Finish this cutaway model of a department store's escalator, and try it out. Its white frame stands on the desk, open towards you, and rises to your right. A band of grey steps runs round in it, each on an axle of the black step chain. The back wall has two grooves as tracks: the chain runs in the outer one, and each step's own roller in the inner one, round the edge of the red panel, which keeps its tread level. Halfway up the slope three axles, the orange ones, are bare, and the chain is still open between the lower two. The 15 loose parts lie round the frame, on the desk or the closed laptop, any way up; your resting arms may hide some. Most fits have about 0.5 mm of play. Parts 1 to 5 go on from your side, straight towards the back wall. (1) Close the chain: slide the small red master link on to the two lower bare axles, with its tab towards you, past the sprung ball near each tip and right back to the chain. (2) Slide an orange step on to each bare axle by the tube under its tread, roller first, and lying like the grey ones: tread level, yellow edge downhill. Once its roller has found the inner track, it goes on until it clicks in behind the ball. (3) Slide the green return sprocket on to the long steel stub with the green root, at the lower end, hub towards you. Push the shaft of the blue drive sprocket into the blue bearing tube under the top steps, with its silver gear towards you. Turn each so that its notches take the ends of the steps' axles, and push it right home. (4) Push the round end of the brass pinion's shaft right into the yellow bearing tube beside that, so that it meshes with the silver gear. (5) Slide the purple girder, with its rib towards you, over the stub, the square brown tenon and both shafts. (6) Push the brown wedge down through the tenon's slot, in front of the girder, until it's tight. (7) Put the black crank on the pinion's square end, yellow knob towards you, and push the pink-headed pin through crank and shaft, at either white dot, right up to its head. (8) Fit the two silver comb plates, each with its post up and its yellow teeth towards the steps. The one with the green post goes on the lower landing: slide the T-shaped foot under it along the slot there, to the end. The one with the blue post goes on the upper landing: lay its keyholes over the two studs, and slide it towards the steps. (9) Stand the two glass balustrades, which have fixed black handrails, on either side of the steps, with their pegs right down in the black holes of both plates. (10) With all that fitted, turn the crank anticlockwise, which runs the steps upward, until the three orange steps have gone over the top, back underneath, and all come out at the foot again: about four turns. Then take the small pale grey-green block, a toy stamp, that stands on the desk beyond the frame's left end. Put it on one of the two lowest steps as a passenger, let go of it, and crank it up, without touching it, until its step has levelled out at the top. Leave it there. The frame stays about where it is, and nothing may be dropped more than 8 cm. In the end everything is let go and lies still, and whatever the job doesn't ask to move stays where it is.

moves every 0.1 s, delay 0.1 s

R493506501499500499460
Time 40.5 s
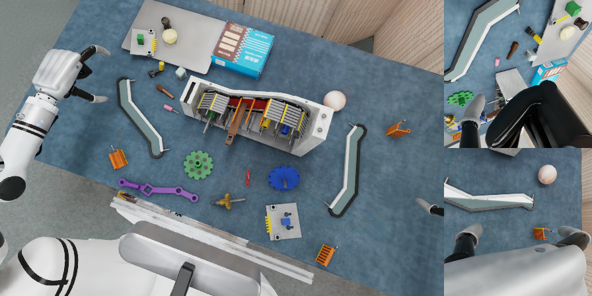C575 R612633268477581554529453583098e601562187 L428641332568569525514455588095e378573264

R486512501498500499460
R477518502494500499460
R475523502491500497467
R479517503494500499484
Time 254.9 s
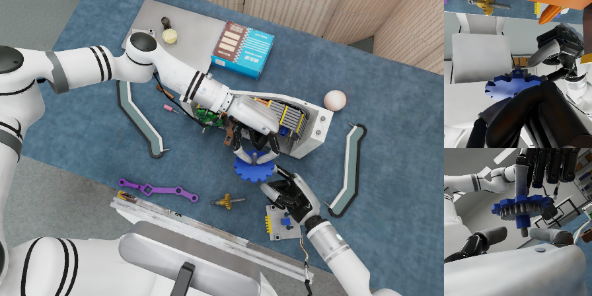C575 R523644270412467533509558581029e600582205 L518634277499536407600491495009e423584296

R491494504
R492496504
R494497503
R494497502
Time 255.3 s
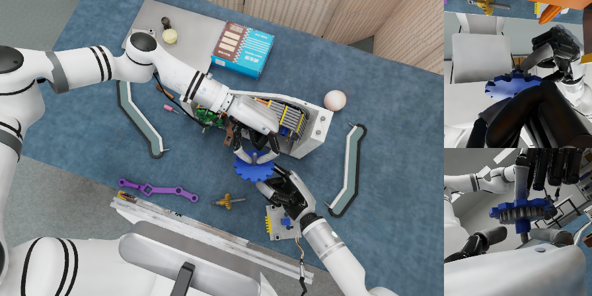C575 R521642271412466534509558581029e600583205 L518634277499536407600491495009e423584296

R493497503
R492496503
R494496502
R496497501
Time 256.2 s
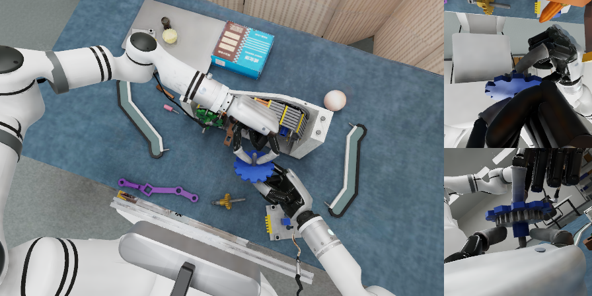C575 R519642272412466534509558581029e599584206 L518633277499536407599491495009e423584296

R497498500
R498499500
hold
hold
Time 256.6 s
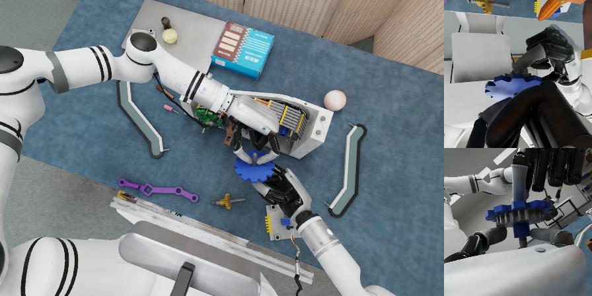C575 R518641272412466534508558581030e599584206 L518633277499535406599491495009e423584296

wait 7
R503501498
R506502497
R508504496
R509505496
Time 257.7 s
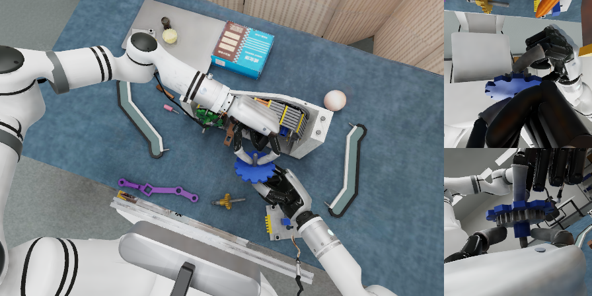C575 R519641271412465533507558581031e599583206 L518633277499535406599490495009e423584296

R509506497 L499501502
R511507497 L498502503
R512509496498502498500 L498502503
R511509496498501498500 L498501503
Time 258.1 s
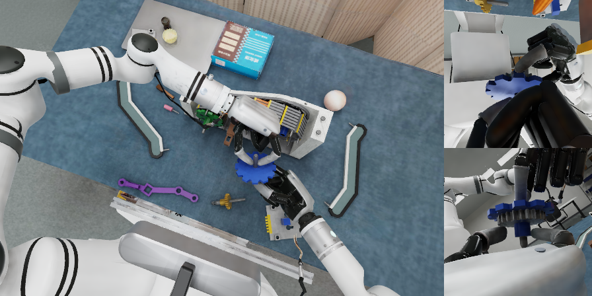C575 R521642270412465533507558581032e600583205 L518634277499536407599491495009e423584296

R507506498
R505505499 L499498500
R504504499 L499498499
R504504499 L500498499
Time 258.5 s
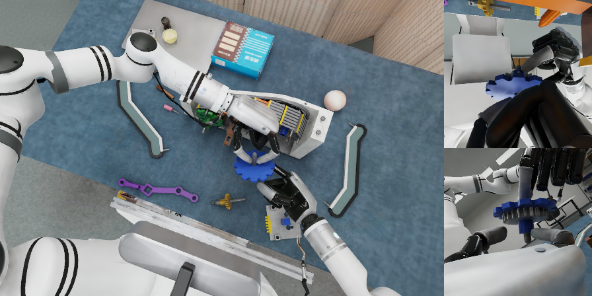C575 R521642270412465532507558581032e600582205 L518634278499536407600491496009e423584296

R504504500 L500498499
R503504500
R502503500
hold
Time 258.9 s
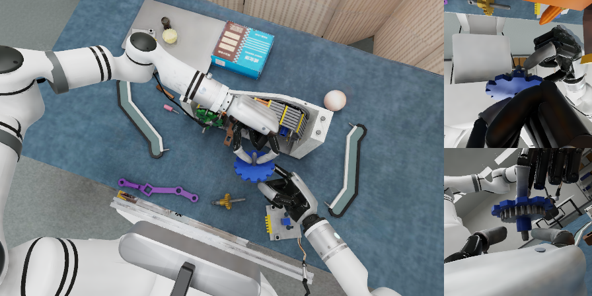C575 R522643270412466533508558581032e600582205 L518634278499536407599491495009e423584296

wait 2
R499501500499501500500
R498502500498501500500
R495499502
R494497503
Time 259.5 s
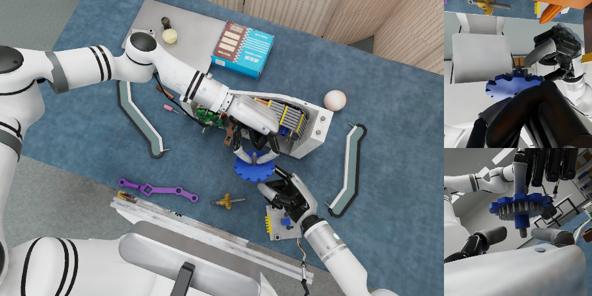C575 R522644270412467535509560580032e600582205 L518633278499536407599491495009e423584296

R495497503
R495497503
R494497503
R493496504
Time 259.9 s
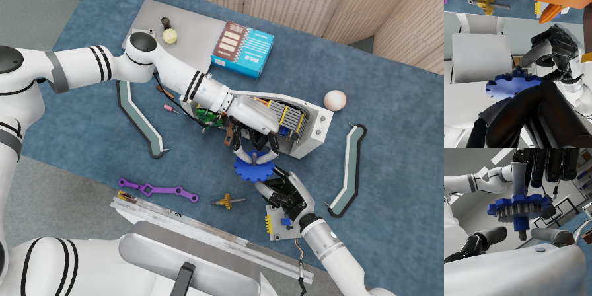C575 R520643271412467535509560580032e600583205 L518633278499536407599491495009e423584296

R493496504
R495497502
R497498501
hold
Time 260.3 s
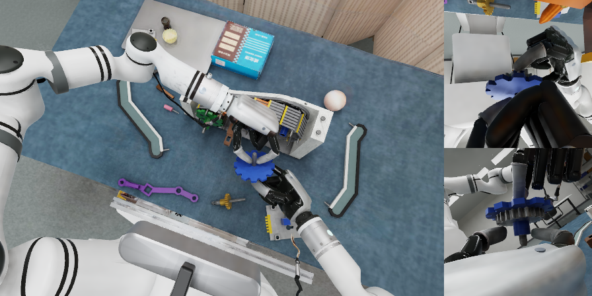C575 R519642271412467535509560580032e599583206 L518633278499536407599491495009e423584296

hold
hold
R498499501500499501492
R498499501500499500492
R498500501500500499491
